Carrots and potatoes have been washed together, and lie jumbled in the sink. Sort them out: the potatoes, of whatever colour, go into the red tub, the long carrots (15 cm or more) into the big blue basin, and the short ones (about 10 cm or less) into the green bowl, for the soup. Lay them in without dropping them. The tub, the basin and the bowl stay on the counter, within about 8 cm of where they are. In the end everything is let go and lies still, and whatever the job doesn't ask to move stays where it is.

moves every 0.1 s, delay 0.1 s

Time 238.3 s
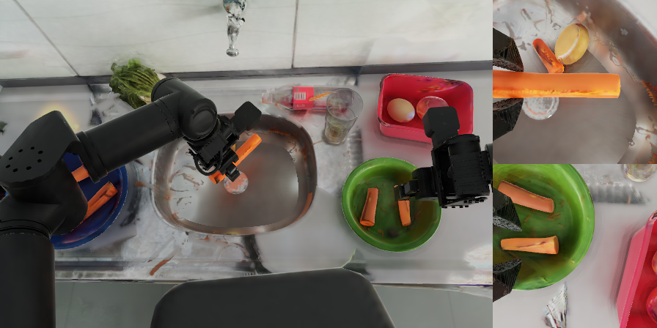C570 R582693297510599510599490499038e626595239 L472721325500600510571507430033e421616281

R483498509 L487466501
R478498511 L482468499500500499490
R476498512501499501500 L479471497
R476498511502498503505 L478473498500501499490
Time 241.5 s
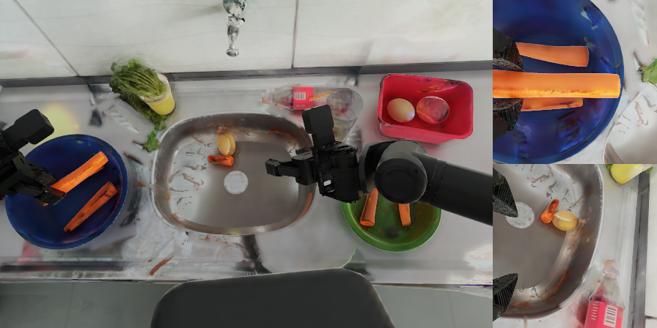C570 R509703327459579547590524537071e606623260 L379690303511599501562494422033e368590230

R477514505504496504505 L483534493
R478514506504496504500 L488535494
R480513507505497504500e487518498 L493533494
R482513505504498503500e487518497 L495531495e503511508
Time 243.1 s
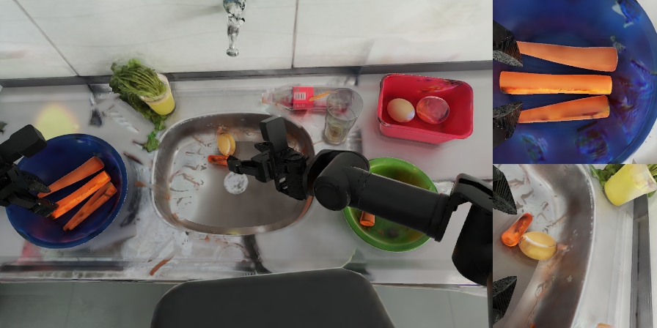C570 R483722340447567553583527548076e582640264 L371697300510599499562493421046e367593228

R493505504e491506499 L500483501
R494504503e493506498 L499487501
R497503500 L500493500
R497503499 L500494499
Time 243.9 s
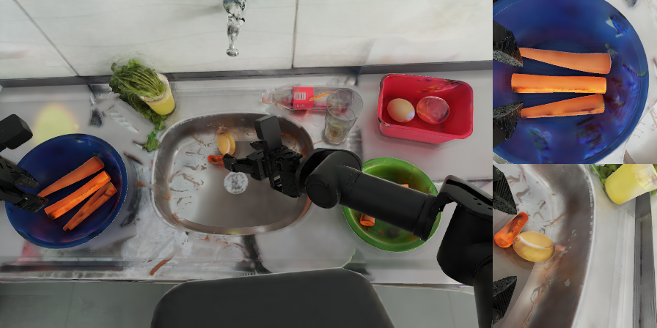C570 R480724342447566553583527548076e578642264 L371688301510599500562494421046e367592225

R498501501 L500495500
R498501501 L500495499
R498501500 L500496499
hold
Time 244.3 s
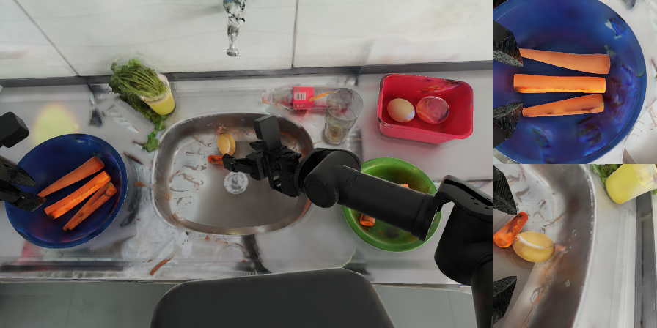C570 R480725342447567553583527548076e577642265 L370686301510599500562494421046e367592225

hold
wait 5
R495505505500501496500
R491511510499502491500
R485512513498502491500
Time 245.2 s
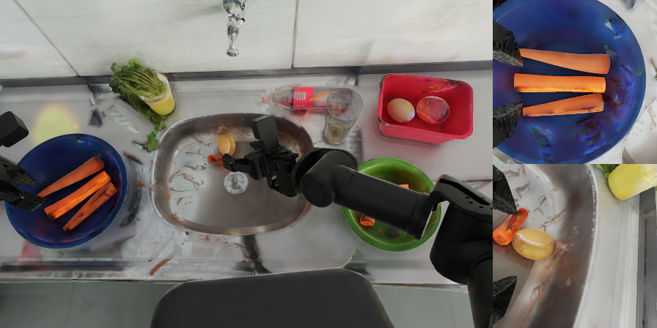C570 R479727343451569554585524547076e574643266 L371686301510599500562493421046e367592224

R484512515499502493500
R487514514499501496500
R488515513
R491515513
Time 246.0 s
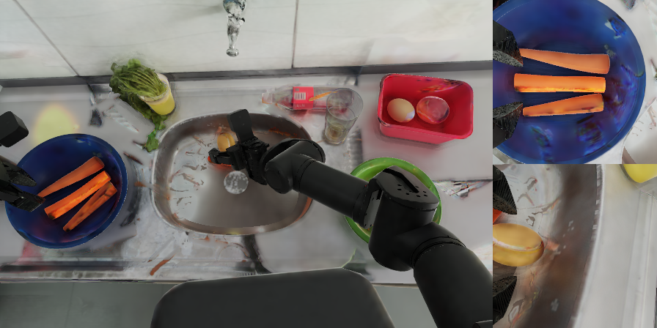C570 R471739352458574553588517545076e551642270 L371686301510599500562493421046e367592224

R499500502501500500460
R500500500500500500460
R501501500500500500460
R500500500500500500460
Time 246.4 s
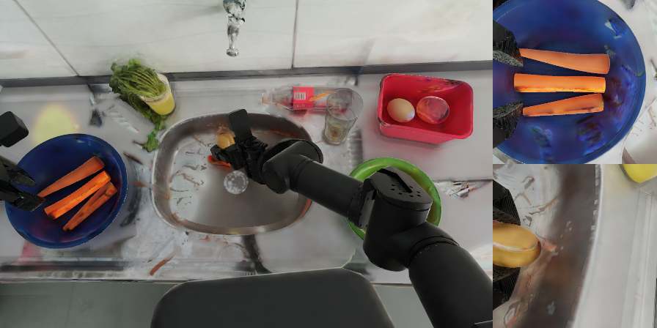C570 R470739353458573554587517545051e549642270 L371686301510599500562493421046e367592224

R500500500500500499460
R500500500500500499460
R500493500
R501485500
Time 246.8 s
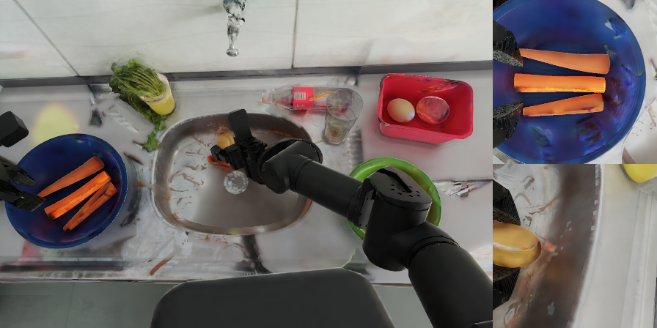C570 R470739353459574554588516545051e550642270 L371686301510599500562493421046e367592224

R500472502
R501463503
R500459504
R501459504
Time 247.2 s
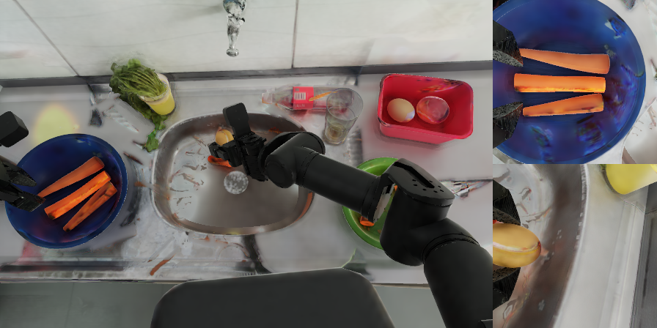C570 R470729352459574553588516545051e556640272 L371686301510599500562493421046e367592224

R500474504
R500488505
R501498502
R500498501
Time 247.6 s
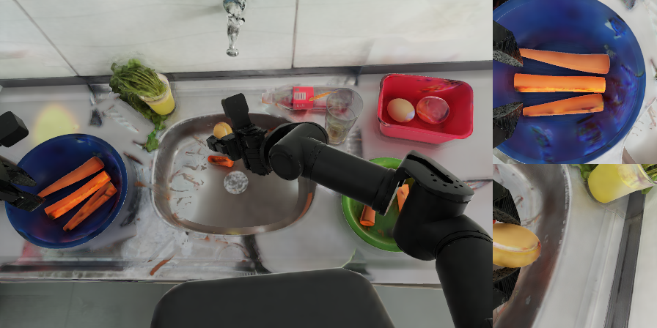C570 R470721352459574554588516546051e561638274 L371686301510599500562493421046e367592224

R500498501
R500498501
R500498501
R500498501
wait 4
R502486499
R503471498
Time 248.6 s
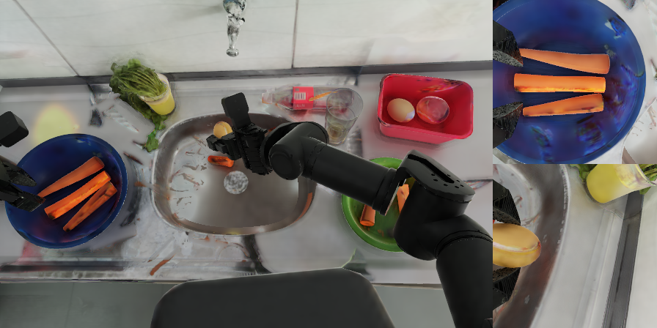C570 R470720352459574553588516545051e562638274 L371686301510599500562493421046e367592224

R509457497500501501490
R515452493
R523452491500503499490
R527454489499505498490
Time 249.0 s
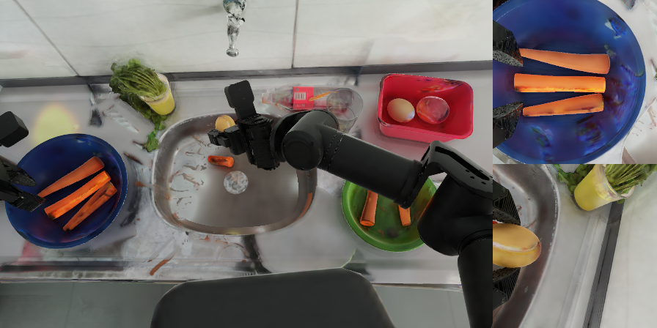C570 R475703349460575553589517543051e571635274 L371686301510599500562493421046e367592224

R529457487499506498490e524499490
R532459487499507497490e522501488
R533466485498507498490
R533469486499507498490
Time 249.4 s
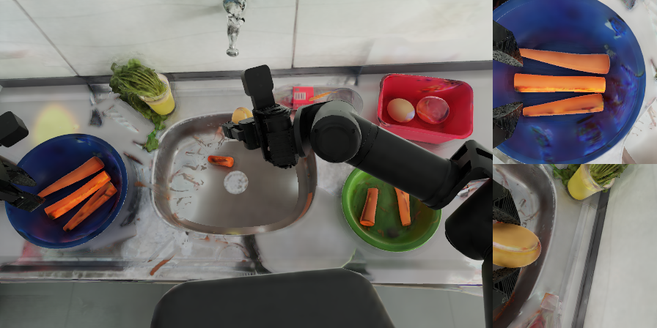C570 R488686344469577555593513534051e582633272 L371686301510599500562493421046e367592224

R532475489499506498490
R527480491499505498490
R526484493500505498490
R524485493500505499490
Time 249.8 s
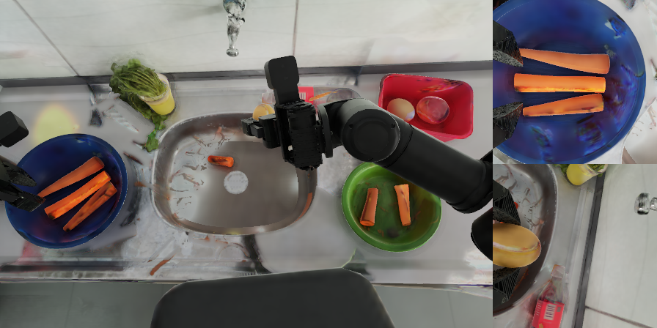C570 R500676340476579556596511526051e590630269 L371686301510599500562493421046e367592224

R528486493499505498490
R531484493500505498490
R520490497500504499490
R521492497500504499490
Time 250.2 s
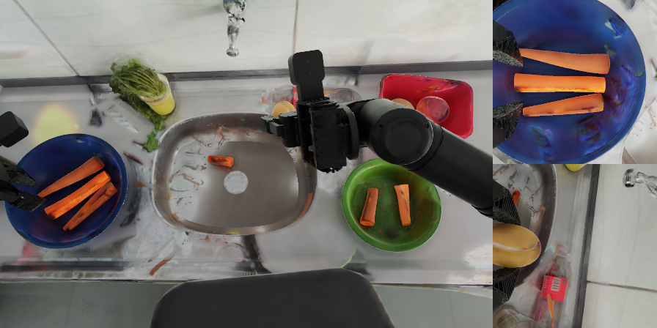C570 R511670338482580557598508520051e597627266 L371686301510599500562493421046e367592224

R528490494499505498490
R522492497500504499490
R522493498500503499490
R529492495500504498490e520483490
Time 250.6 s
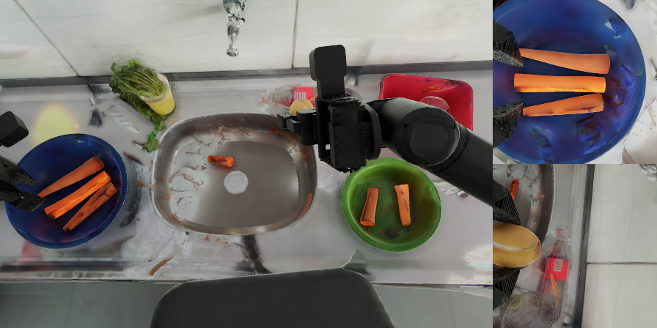C570 R520666336486580558599507515051e602624264 L371686301510599500562493421046e367592224

R523494499501504498490e517483493
R524495499500504498490
R530494497500505498490
R524494500501504499490
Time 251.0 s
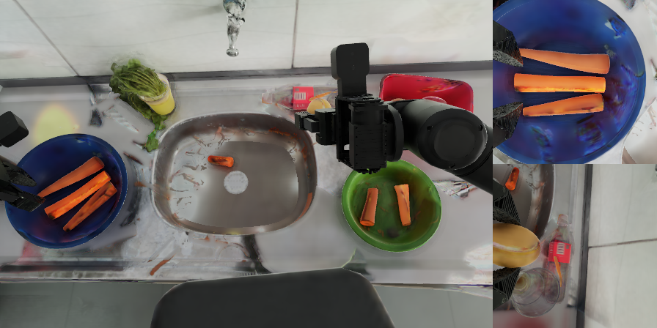C570 R530663335491581559599505509051e608619260 L371686301510599500562493421046e367592224

R524497499500504499490
R530497498499505499490
R524498500500504499490
R524499501500504498490e512485490
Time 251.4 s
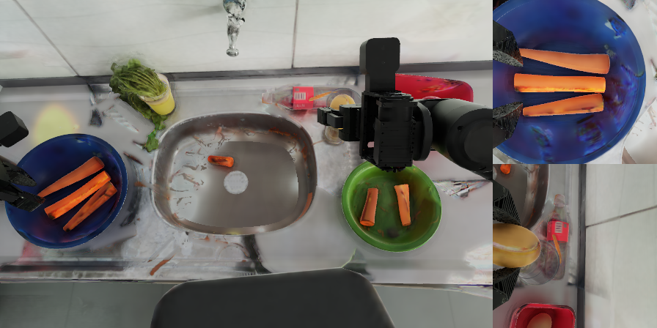C570 R540661336496581559600503503051e614614256 L371686301510599500562493421046e367592224

R530500500500504498490e514482487
R525499502501504498490
R525501503501504498490
R530503502500505499490
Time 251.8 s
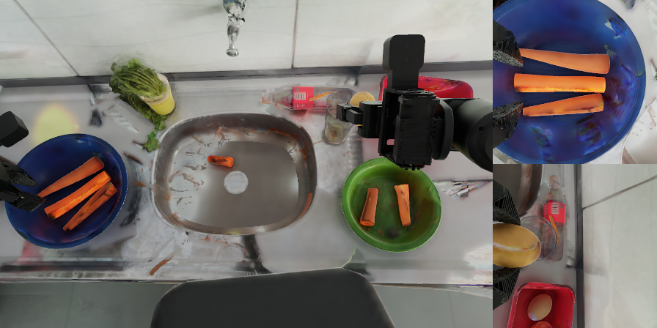C570 R550661336501580560600501498051e618609252 L371686301510599500562493421046e367592224

R525502502500504499490
R526505503500504498490
R531507505501505498490
R525505504500504498490
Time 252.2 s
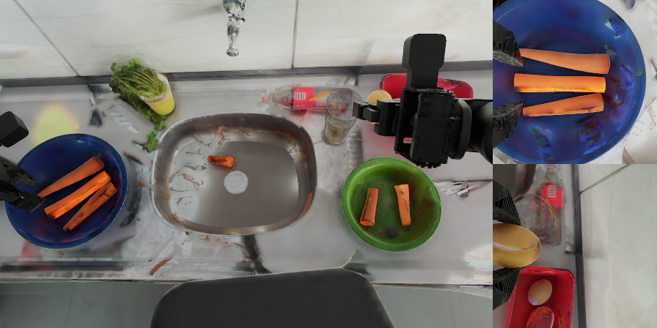C570 R560662338505580560600499493051e621606248 L371686301510599500562493421046e367592224

R524507503500504498490
R530510506501505499490
R525509504500505499490
R524511504500505498490
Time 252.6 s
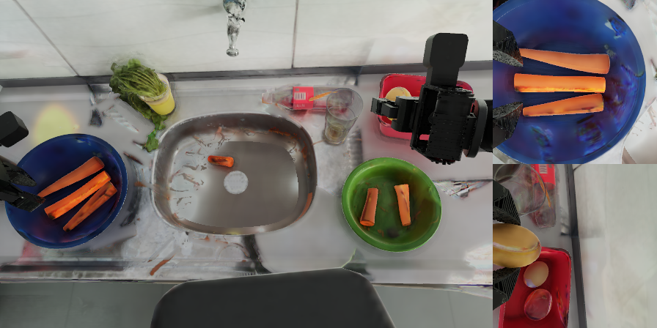C570 R570664340510579561599497487051e623603244 L371686301510599500562493421046e367592224

R527514507501505498490
R522512504500504499490
R521515504500503499490
R526519507500504499490
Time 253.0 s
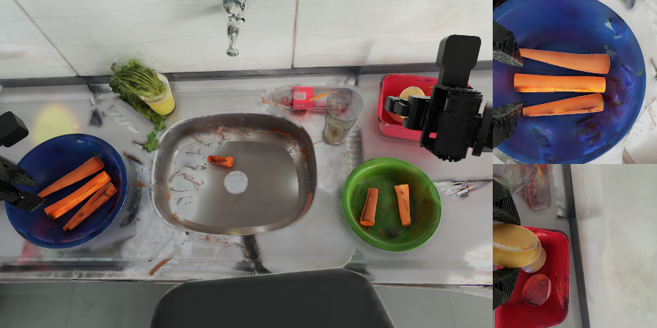C570 R578668343515578561598496482051e624603243 L371686301510599500562493421046e367592224

R521516503499504499490
R518516505500503499490
R522522509
R516519504
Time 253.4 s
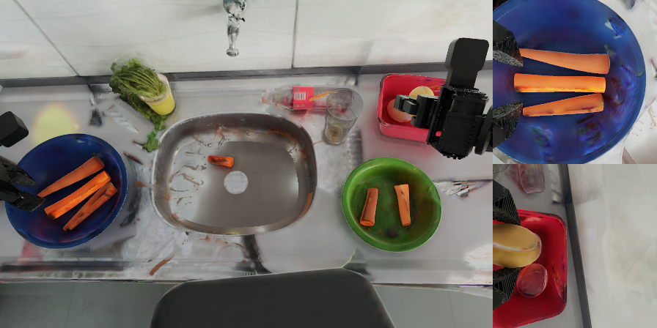C570 R586674347518577562597495478051e624604242 L371686301510599500562493421046e367592224

R515520503499502499490
R516526507
R512522504
R510523503
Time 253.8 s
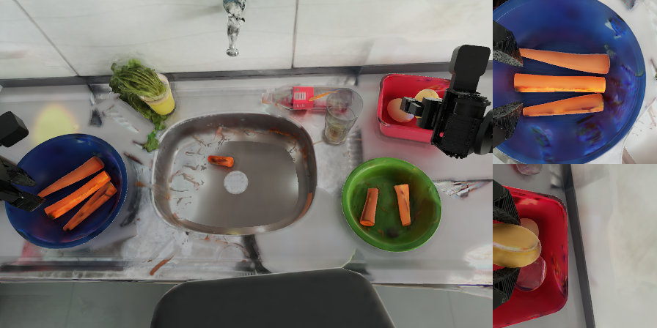C570 R593682349520577561597494477051e623606242 L371686301510599500562493421046e367592224

R510526505
R509524501
R504520501e496514499
R503519502e495514499
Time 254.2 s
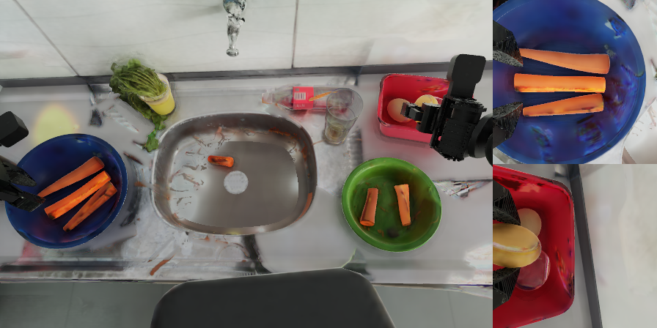C570 R596690351520577561597493477051e622609243 L371686301510599500562493421046e367592224

R502521499
R502517499
R502512500
R501510500
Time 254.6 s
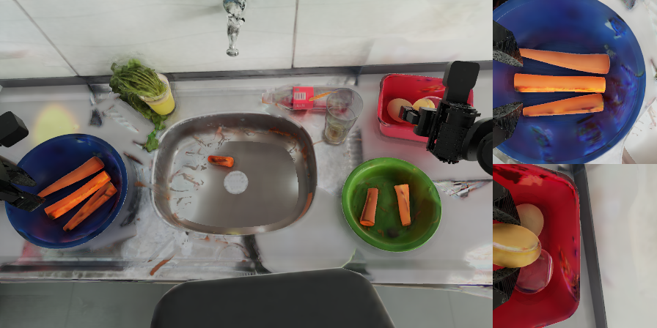C570 R597696352520577561597494477051e621613243 L371686301510599500562493421046e367592224

R501509500
R500508500
R500508499
R500508499
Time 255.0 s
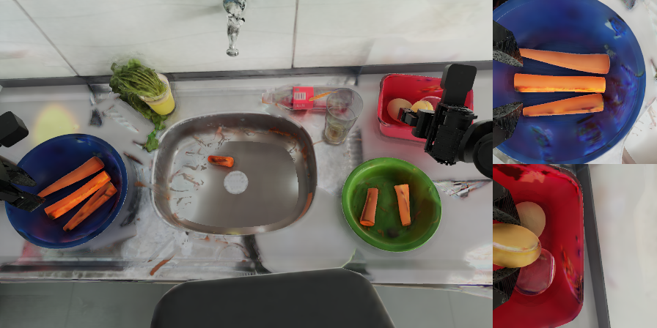C570 R597699352520577561597494477051e620614244 L371686301510599500562493421046e367592224

R501506499
R500505499500500500514
R500504500500500500510
R500504499500500500508
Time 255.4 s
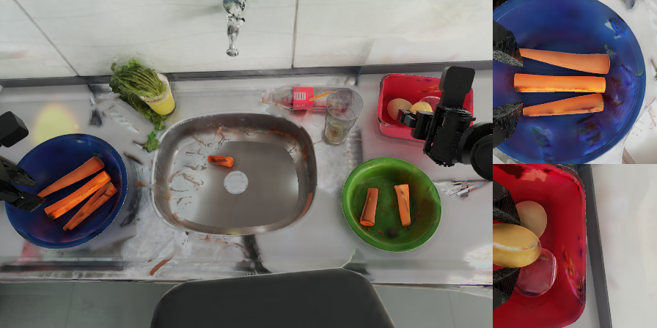C570 R597700352520577561597494477054e620615244 L371686301510599500562493421046e367592224

R500504499
R500504499
R499503499
R500503499
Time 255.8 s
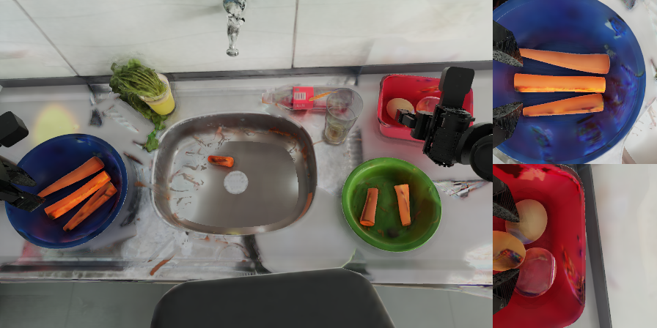C570 R597700352520577561597494477059e620615244 L371686301510599500562493421046e367592224

R500502499
R500502499
hold
hold
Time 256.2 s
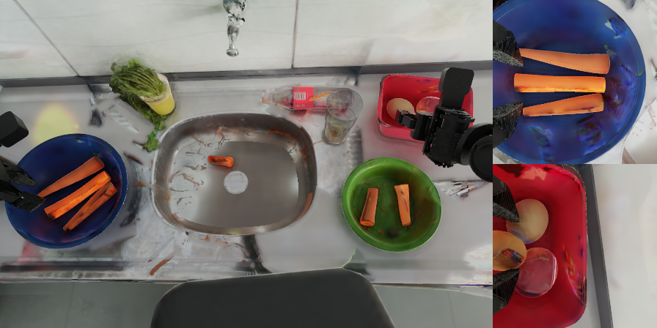C570 R598701352520577561597494477060e620615243 L371686301510599500562493421046e367592224

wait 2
R498489496
R496479491
R492466486500498500500
R488460480498496499500
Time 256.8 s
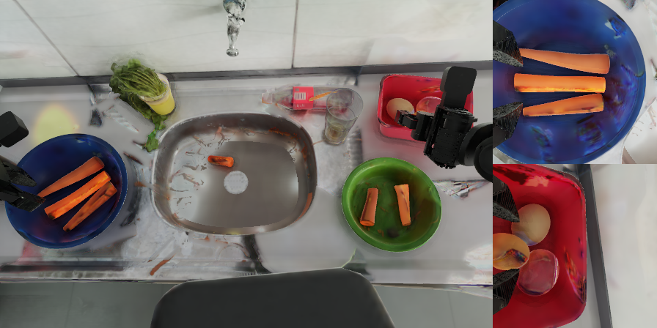C570 R595696349519577560597494477060e621612242 L371686301510599500562493421046e367592224

R486466480497494498500
R485473483497492498500
R482482483496490498500
R481485484496490497500
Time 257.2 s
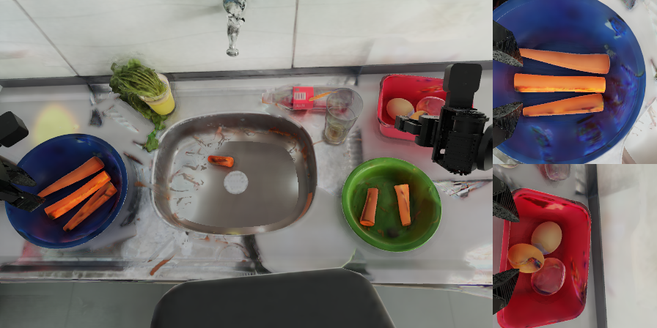C570 R589685340514580558599492487060e625604239 L371686301510599500562493421046e367592224

R478491485496489498500
R476494486497488499500
R476497487497489499500
R475500487496489498500
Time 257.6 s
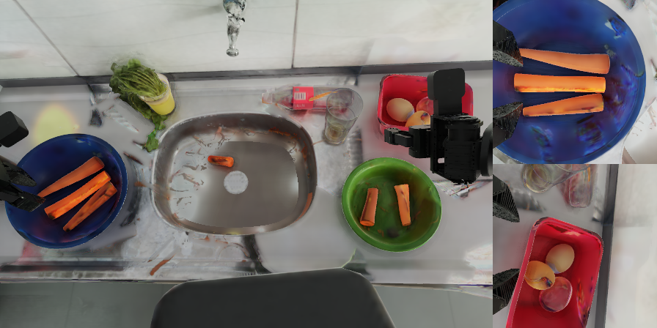C570 R580683333507584554599489504060e625602239 L371686301510599500562493421046e367592224

R472503488496488499500
R471504490497488499500
R472505492497488499500e494516507
R471507492497488500500e493518508
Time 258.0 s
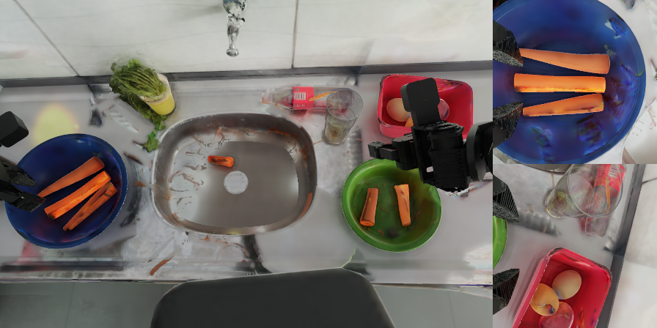C570 R570685327501587550597487521060e624605241 L371686301510599500562493421046e367592224

R471509493498488500500
R472510493497488500500
R470509494497488500500
R472508497498488500500
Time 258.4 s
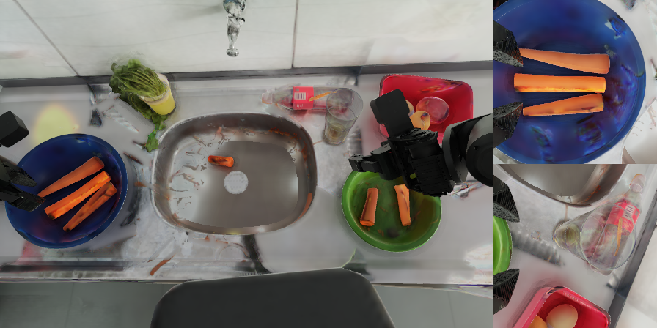C570 R558689323493589545592488538060e620611245 L371686301510599500562493421046e367592224

R471509498499487501496
R472509499499488500500
R472510498499488500500
R470510500499488501500
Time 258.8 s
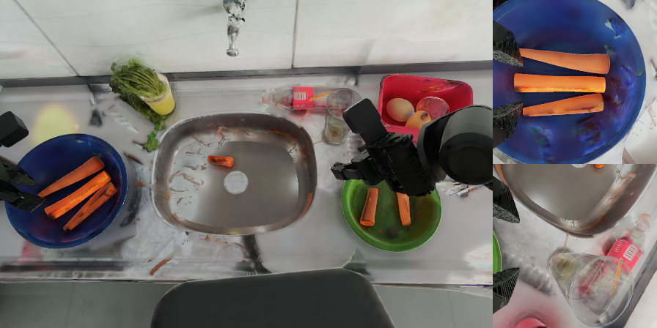C570 R547694321485590541583489555057e616617250 L371686301510599500562493421046e367592224

R472510500499488501500
R471509501499487501500
R472509502500488501500e485513513
R472509503500488501500e485512512
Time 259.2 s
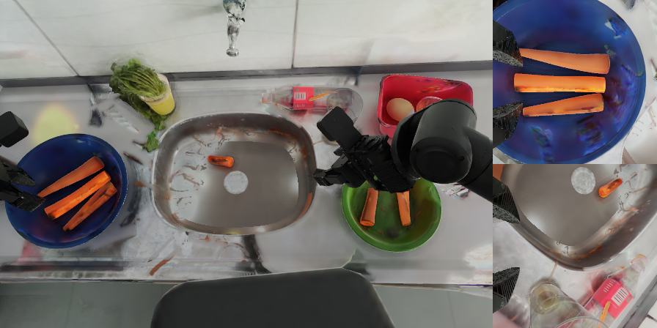C570 R535698321477590536572491569057e610621256 L371686301510599500562493421046e367592224

R471510502500488501500
R471510504500488501500
R471509505501488502500
R472508507501488502500
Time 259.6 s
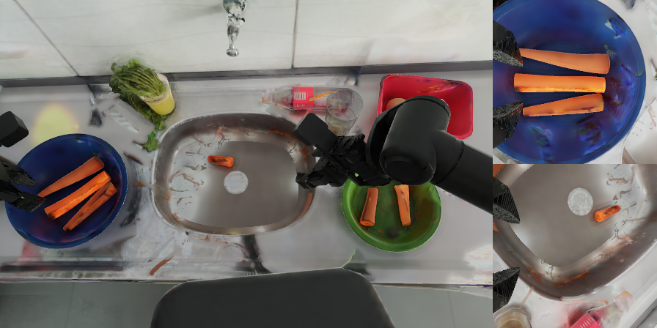C570 R523703321469590531559493581057e604625261 L371686301510599500562493421046e367592224

R473509506501488501500
R473508508502488501500
R473508508502488502495
R474509509502488502495
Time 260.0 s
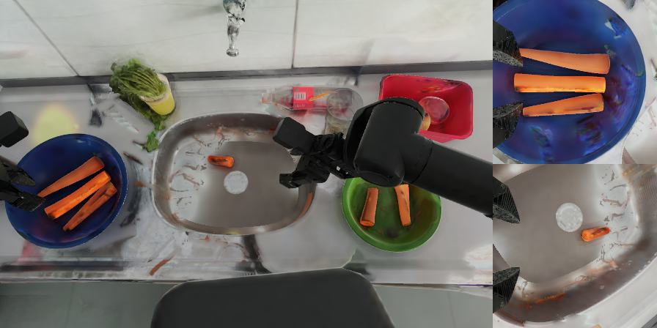C570 R512707323461589526543493590056e599625266 L371686301510599500562493421046e367592224

R474509510502489502500
R474509510502489502500
R474510511502491501500
R475510512502493501500e479509509
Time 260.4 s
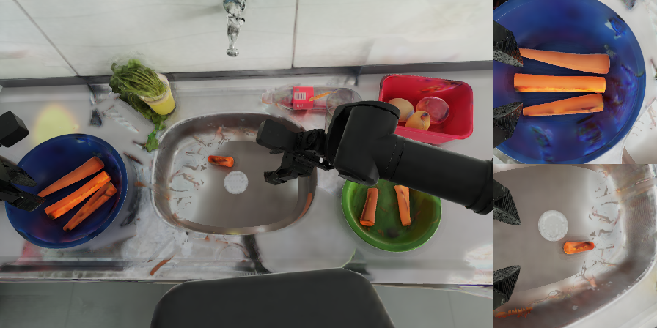C570 R501712326454587521528492596052e593626271 L371686301510599500562493421046e367592224

R474510512502495501500e477511508
R474512510501497501500
R474513510
R476513511
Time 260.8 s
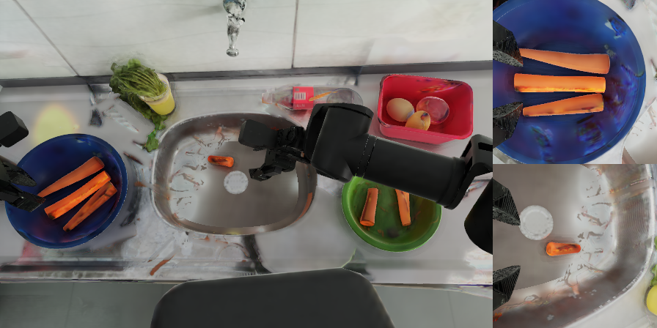C570 R490717330452586519522490597052e584629274 L371686301510599500562493421046e367592224

R485507508
R488507506
R489509508
R488509506
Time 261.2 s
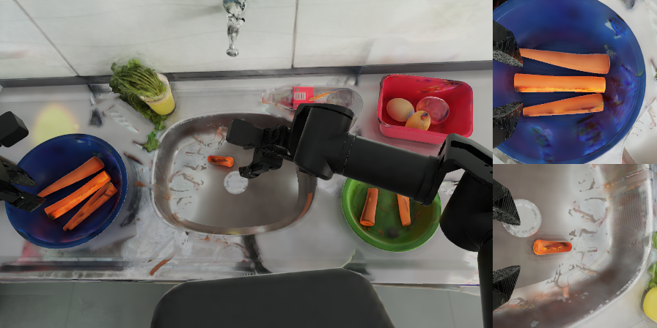C570 R484721333452586519522490597052e576631276 L371686301510599500562493421046e367592224

R491506504
R494506504
R495506504
R496506502
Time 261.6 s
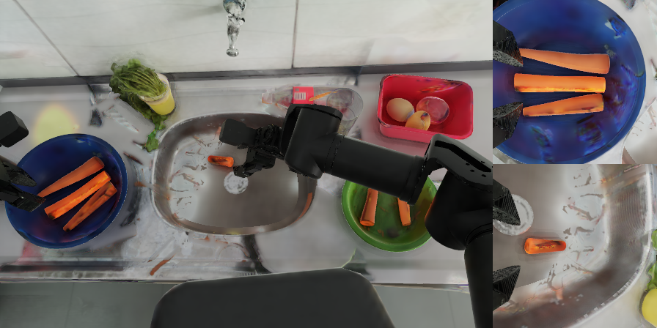C570 R480724335452586519522490597052e571632276 L371686301510599500562493421046e367592224

R497504502
R497504502
R498504502
R497504501
